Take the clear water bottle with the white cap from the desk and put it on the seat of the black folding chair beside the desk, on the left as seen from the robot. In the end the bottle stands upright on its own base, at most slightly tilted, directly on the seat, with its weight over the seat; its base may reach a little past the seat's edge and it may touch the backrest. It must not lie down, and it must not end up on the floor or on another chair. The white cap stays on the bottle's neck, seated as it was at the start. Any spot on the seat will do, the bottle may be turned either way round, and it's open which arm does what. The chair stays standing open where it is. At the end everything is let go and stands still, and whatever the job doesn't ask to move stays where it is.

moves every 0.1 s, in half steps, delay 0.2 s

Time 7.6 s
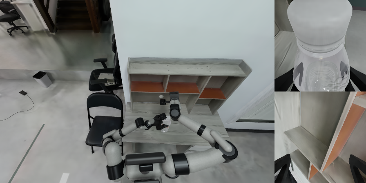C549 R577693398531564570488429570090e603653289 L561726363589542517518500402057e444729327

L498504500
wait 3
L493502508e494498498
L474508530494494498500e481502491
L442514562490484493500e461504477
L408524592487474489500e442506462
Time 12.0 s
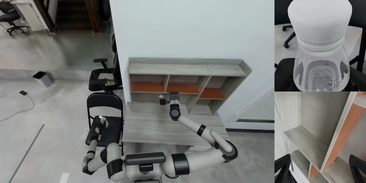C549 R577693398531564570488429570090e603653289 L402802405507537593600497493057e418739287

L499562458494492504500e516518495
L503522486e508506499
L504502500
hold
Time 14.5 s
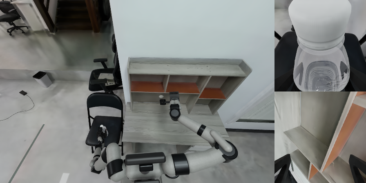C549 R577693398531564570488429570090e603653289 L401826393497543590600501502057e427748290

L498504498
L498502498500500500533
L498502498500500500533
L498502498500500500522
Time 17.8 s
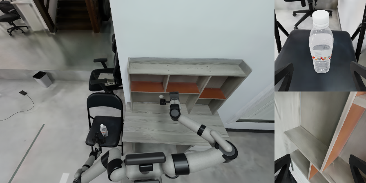C549 R577693398531564570488429570090e603653289 L401812372497543590600501502088e410732268

done
